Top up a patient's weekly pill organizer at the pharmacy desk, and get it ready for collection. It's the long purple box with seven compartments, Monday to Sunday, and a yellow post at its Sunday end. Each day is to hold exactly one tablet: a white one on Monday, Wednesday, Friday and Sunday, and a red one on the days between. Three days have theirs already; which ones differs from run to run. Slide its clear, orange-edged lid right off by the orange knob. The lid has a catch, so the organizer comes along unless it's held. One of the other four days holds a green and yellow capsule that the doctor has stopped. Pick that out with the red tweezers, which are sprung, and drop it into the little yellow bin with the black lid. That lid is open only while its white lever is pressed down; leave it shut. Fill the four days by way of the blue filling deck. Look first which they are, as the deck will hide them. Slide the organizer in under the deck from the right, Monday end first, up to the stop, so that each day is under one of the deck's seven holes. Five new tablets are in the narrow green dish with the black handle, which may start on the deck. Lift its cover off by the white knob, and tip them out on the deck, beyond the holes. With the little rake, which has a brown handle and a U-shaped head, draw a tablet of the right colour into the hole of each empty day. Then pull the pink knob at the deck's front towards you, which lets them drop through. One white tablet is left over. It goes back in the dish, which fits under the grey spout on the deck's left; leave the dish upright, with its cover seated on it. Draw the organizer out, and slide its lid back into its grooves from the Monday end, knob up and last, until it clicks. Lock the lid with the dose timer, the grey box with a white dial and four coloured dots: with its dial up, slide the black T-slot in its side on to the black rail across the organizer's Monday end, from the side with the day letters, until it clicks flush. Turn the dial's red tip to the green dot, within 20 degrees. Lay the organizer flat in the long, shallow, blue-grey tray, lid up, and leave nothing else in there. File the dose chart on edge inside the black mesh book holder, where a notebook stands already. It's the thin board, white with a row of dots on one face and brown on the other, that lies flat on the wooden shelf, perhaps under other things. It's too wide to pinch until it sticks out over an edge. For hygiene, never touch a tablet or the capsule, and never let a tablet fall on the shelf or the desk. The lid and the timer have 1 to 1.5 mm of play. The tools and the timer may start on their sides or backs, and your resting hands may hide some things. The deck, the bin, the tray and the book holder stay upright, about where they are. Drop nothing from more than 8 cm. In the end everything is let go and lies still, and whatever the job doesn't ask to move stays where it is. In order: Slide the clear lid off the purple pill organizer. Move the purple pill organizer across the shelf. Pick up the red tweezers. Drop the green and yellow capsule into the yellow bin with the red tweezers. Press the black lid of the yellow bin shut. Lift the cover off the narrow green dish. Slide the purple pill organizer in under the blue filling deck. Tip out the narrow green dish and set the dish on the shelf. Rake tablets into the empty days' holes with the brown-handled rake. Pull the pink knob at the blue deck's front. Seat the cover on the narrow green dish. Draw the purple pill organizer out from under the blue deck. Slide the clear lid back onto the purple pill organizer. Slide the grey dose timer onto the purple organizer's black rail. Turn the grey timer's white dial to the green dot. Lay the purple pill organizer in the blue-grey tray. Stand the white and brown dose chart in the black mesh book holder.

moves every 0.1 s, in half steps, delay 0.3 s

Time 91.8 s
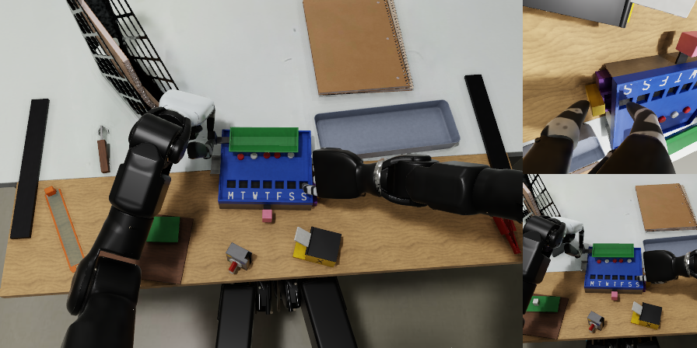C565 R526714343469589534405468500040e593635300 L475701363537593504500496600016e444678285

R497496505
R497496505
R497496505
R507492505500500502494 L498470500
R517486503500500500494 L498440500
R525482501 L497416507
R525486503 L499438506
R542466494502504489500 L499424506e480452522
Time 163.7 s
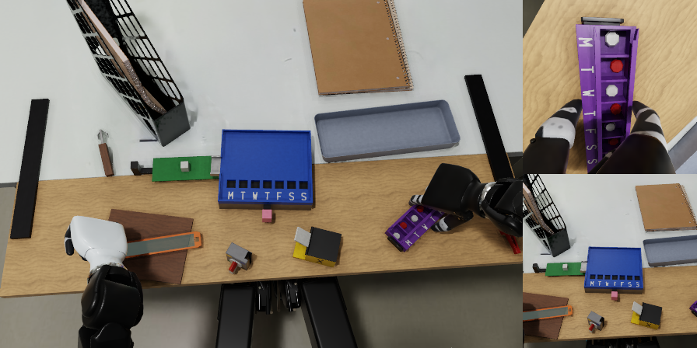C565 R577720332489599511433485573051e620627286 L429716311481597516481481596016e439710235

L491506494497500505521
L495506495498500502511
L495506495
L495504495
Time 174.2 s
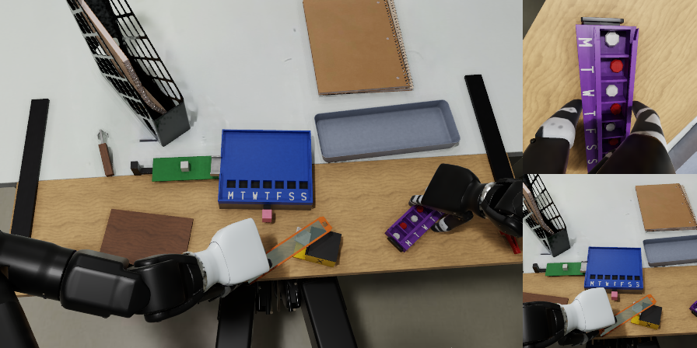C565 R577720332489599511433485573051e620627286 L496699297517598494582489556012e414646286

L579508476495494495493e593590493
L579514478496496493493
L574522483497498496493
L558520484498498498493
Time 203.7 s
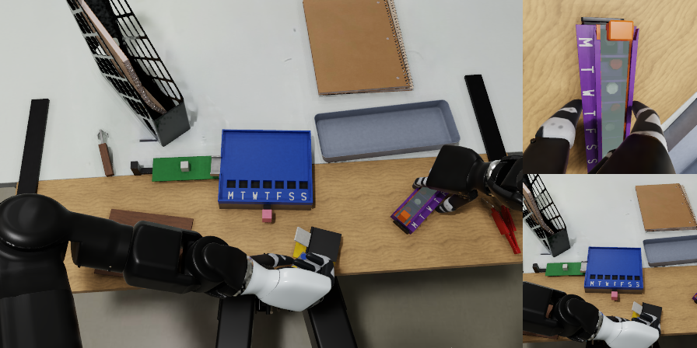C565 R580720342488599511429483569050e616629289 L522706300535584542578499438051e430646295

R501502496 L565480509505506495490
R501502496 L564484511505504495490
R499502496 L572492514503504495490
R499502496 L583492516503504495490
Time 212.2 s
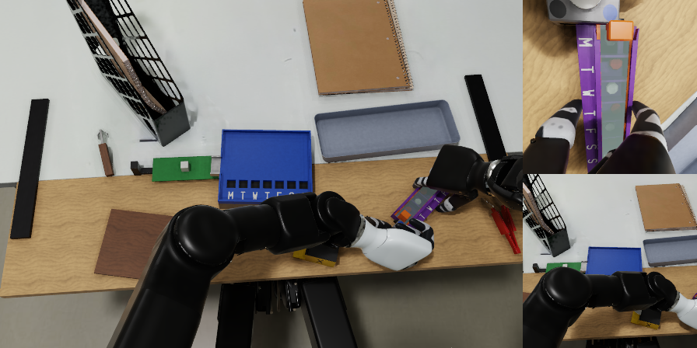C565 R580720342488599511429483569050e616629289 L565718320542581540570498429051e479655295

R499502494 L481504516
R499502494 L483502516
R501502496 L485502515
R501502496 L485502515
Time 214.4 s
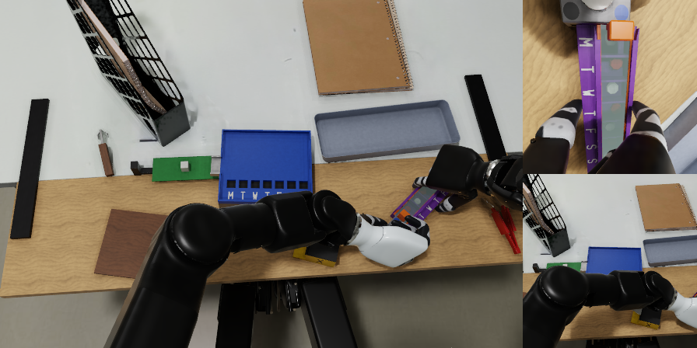C565 R580720342488599511430484569050e616629289 L564718321541581542572499431051e477655296

L491502506
L489502508
L489502508498498500490
L489502508
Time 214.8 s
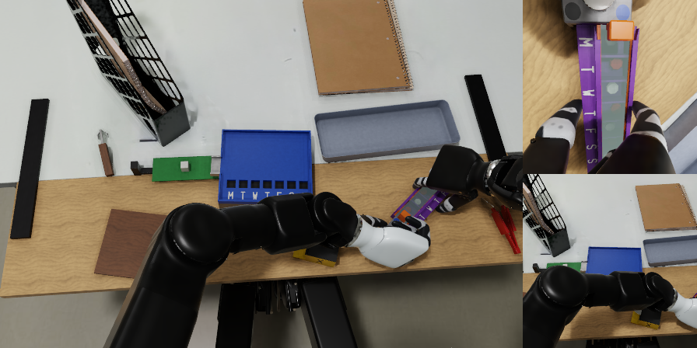C565 R580720342488599511429484569050e616629289 L564718321540581543573500432051e477655296

L493502507
L495500507
L495500507
L495500505
L497500505
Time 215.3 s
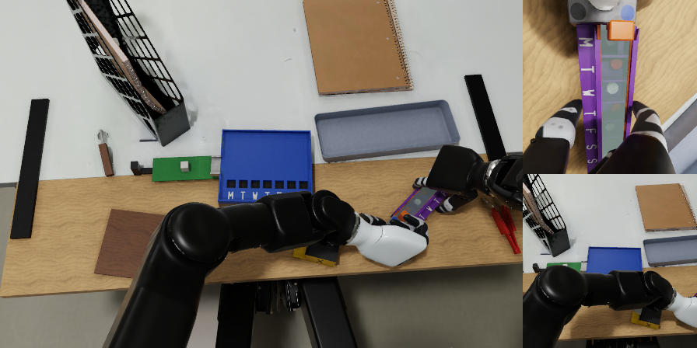C565 R580720341488599511429484569050e616629289 L563718321540581542573500431051e477655296

L497500505
L497500505
L496500503
L496500503
L497500505
L499502504
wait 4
L497500505
L493500507
L493500507
L493500507
L495500507
L495500507
L495500505
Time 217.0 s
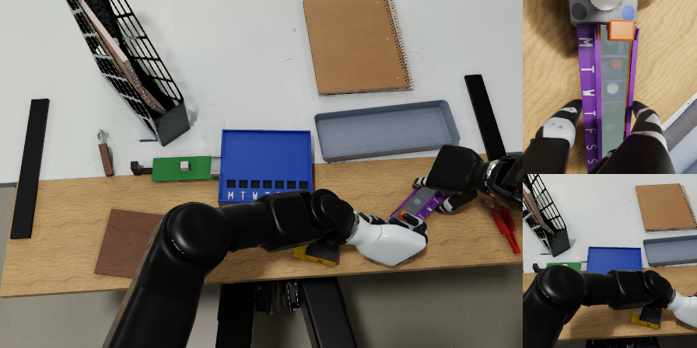C565 R580720341488599511429484569050e616629289 L563718322540581542573499431051e476654296

L495500507
L497500505
L495500505
L497500505
L497500505
L497500505
L497502505
L497500505
L497500505
L497500505
L497500505
R502500500500500500514 L500502500500500500514
R504500499500500500512 L503502495500500500514
R504500499500500500505 L505492497498502498507
R488494502 L517482482493510495500
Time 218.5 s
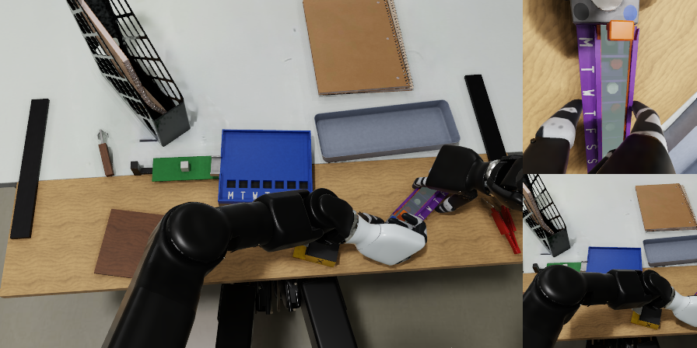C565 R580720342488599511429484569050e616629289 L562718322540581542573499432051e476654296

R486494503 L520478480493512493500
R486494503 L520482480494510493500
R489494504 L524478477494510493500
R491494504 L528474476494510493500
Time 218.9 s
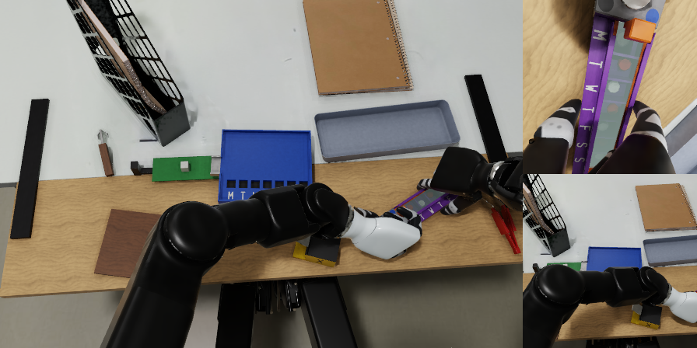C565 R583721341490599510430485570053e616629289 L560718325539582541574498433054e476654296

R491496504 L530472476494510491500
R493496504 L529472474494512491500
R495496503 L527478472494512493500
R495494505 L526484468495512495500
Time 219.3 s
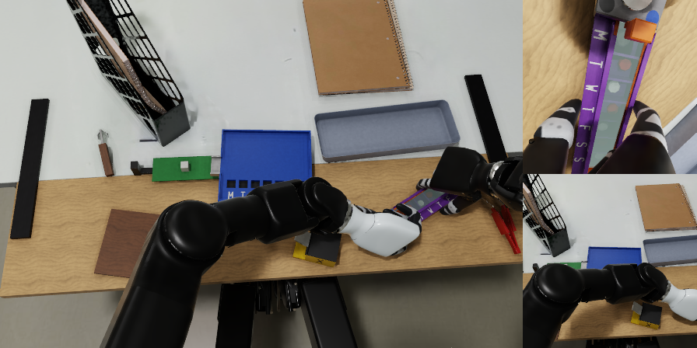C565 R582721341489599510430485570053e616629289 L560716325541583539573496432054e475654296

R497496505 L529490461495512495500
R498496502 L528492459497512495500
L528492459497512495500
L529492461497512495500
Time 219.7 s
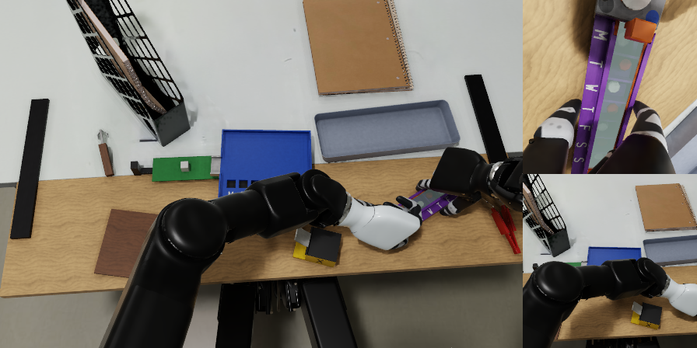C565 R582721341489599510430485570053e616629289 L560714327542583538573494432054e475653297

L523494471497508496500
L516496480497506496500
L510498488
L505498495
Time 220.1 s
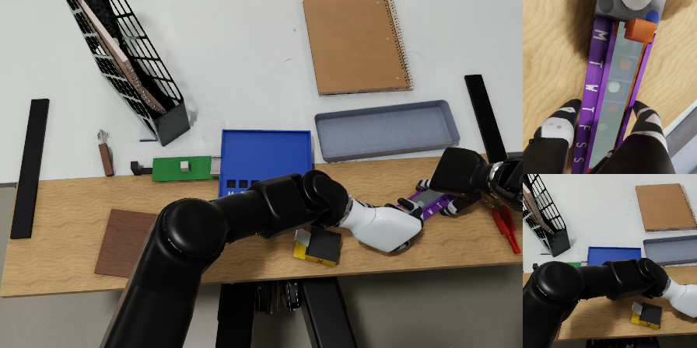C565 R582721341489599510430485570053e616629289 L561714325543583537572493431054e476653297

hold
hold
L498502502509508502493
L497502505516516507493
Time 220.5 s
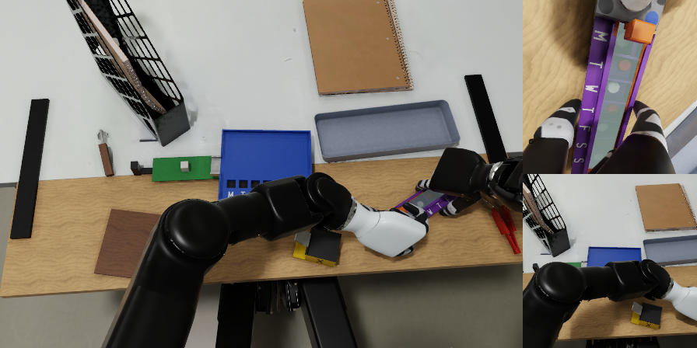C565 R582721340489599510430485569053e616629289 L563713323545582535570492429054e477653296

L495502507520520510488
L496498511520520508489
L496498509520520508500
L494500509520520508500
L497500507513512505493
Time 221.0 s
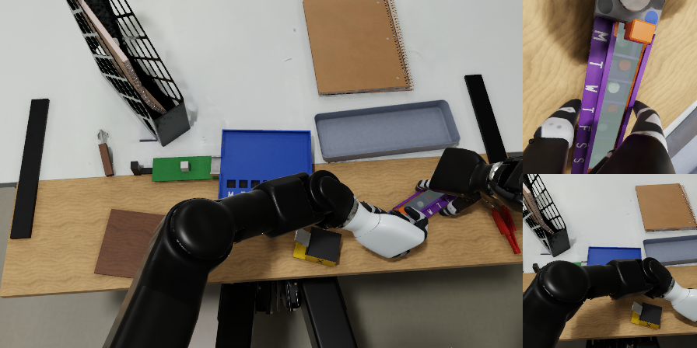C565 R582721340489599510430485569053e616629289 L562713323546580538562501422045e478651296

L497500507505502503493
L498500502502500502487
L498500502502500502487
L497500505500500502487
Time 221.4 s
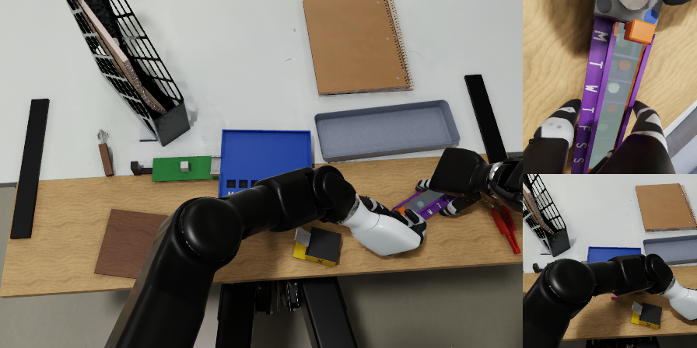C565 R582721340489599510430485569053e616629289 L562713324547578541554511416037e480650296

L497502505500500502488
L498502500500500502489
L498500500500500500493
L498500500500500500493
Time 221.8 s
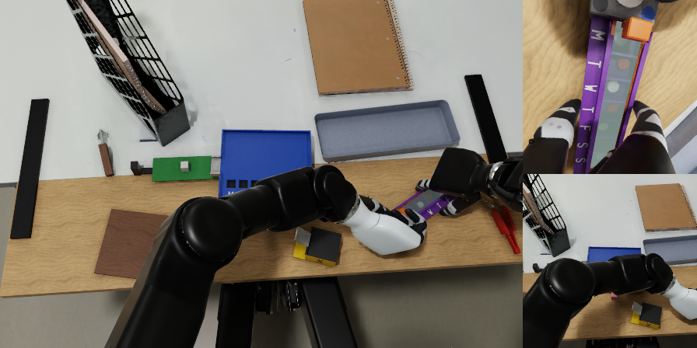C565 R582721340489599510430485569053e616629289 L562713325547578541554512416024e480650296

L498500502500500500493
hold
hold
hold
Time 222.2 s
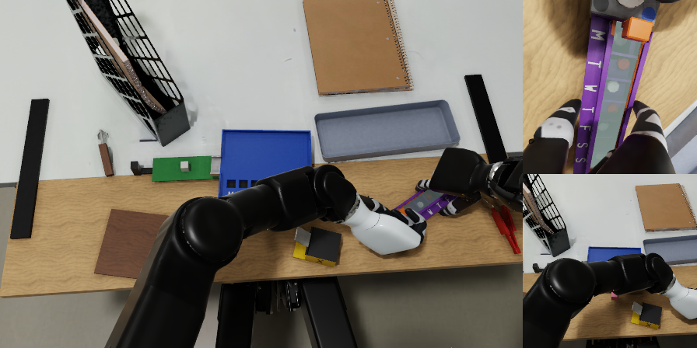C565 R582721340489599510430485569053e616629289 L562713325547578541553512416024e480649296

L498500500496488501490
L498500500494476501490
L498500498492470502490
L496502499490470500495
L496502499490470500495
L500500500500500500500
L500500500500500500500
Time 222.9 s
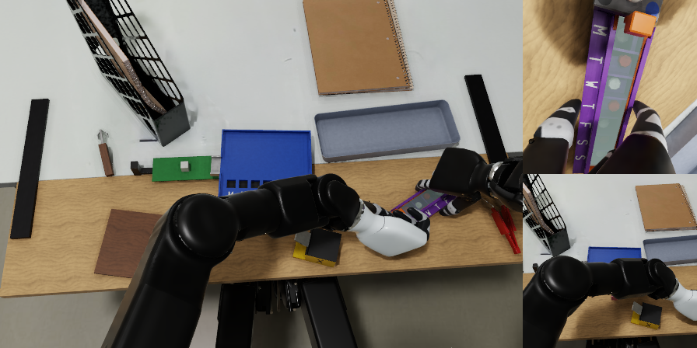C565 R582721341489599510430485569053e616629289 L562713325539580546566510426005e479649297

L499502504498492500500
hold
hold
hold
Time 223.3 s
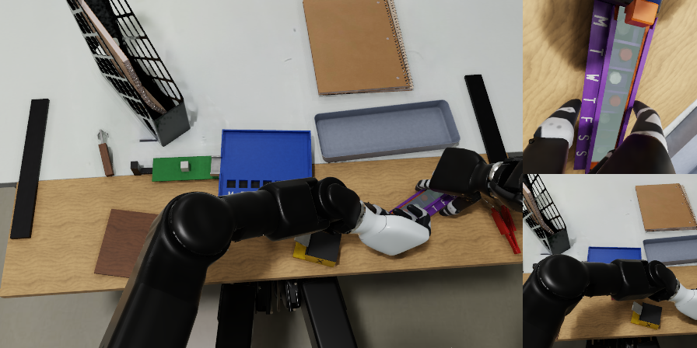C565 R582721341489599510430485569053e616629289 L562713326536581547571509430000e478648297

L500500500498498500536
L500500500500498500536
L500500500500500500519
L502500498500500500505
hold
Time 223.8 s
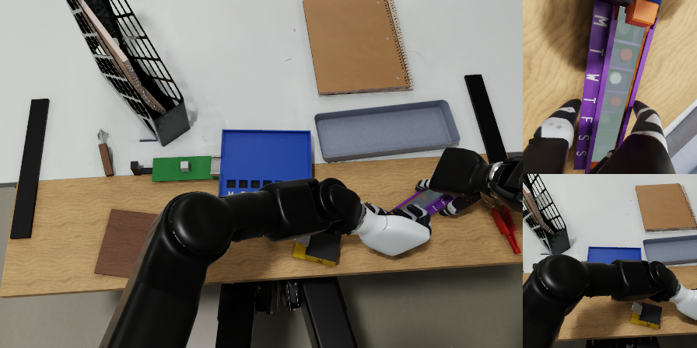C565 R582721341489599510430485569053e616629289 L562713326535581547572509431020e478648297

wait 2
L496488499
L491476498
L488472492
L486470491
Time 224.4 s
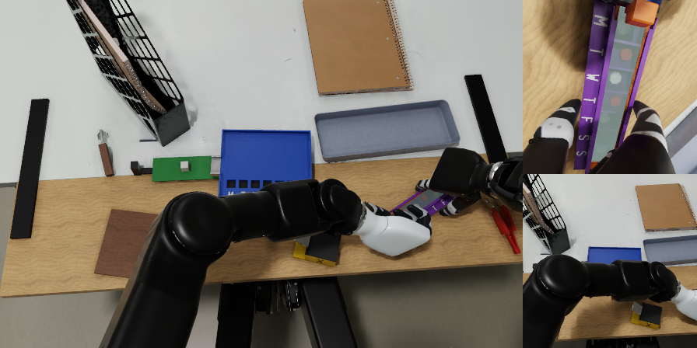C565 R582721341489599510430485569053e616629289 L562713325535581547572509431029e477648297

L490482492
L494492499
L496498503
hold
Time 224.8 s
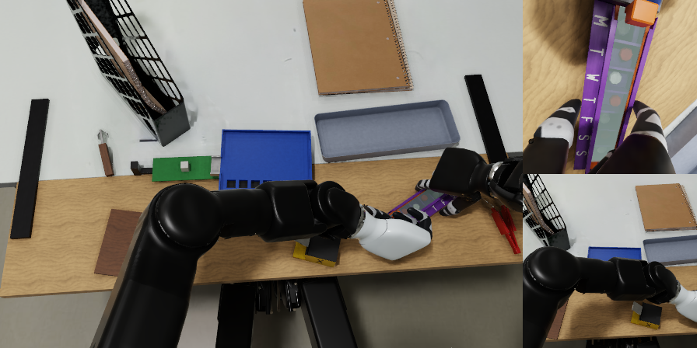C565 R582721341489599510430485569053e616629289 L561709322535581547572508431029e474645299

L498498502
L496498503
hold
hold
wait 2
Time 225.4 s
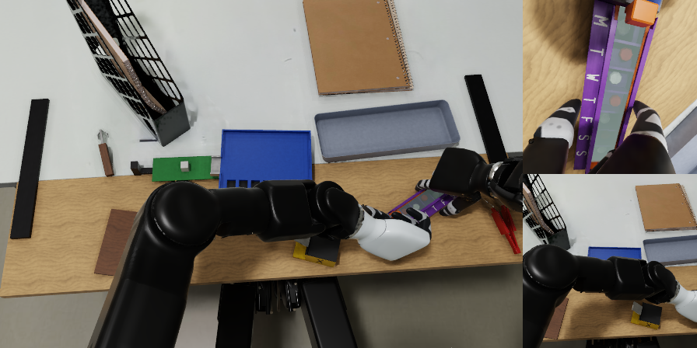C565 R582721341489599510430485569053e616629289 L560709322535581547572508431029e474644299

L502502502504514499493
L504502501508528500493
L505504505513532502500
L505504503515534501500
L507506496512536500500
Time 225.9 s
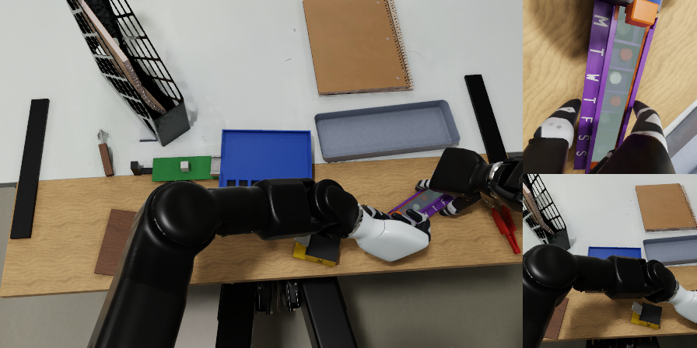C565 R582721341489599510430485569053e616629289 L560709322538581545568509427029e474644299

L506508499513534502500
L506510499511530502500
L507512496511528502500
L505516495506518501500
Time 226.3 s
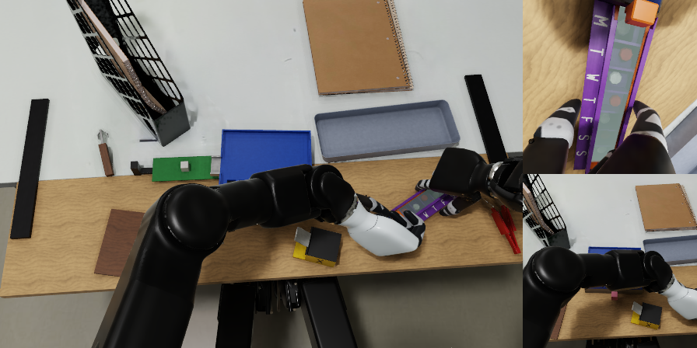C565 R582721341489599510430485569053e616629289 L560709323548577543549517414029e477645298

L505522493502508500500
L502524491
L502524491
L500518492
